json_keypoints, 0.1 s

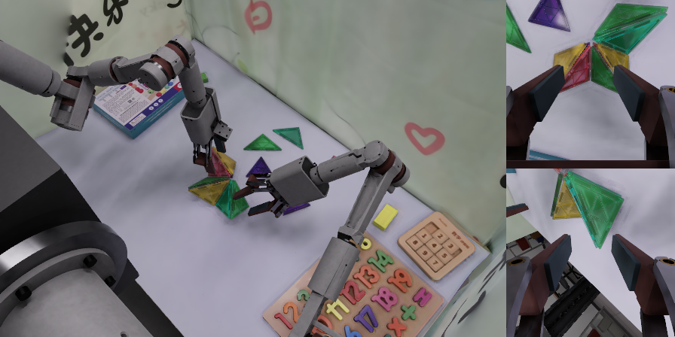R 356 -66 78, -44 57 -69, 12 -73 -68, 44. L 382 55 100, 4 -9 -99, -92 -38 -1, 53. Camera 55 -378 892, 39 37 -84, 68 -73 -1
{"right": {"points": [408.7, -134.7, 161.1, 351.8, -42.9, 99.8, 359.6, -89.5, 56.4]}, "left": {"points": [377.0, 66.1, 219.4, 348.7, 40.6, 99.9, 416.2, 68.8, 100.3]}}

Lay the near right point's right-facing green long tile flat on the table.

{"right": {"points": [408.6, -134.4, 161.2, 351.6, -42.7, 99.8, 359.4, -89.1, 56.6]}, "left": {"points": [376.2, 63.9, 220.1, 347.6, 38.2, 100.5, 416.2, 67.1, 101.1]}}
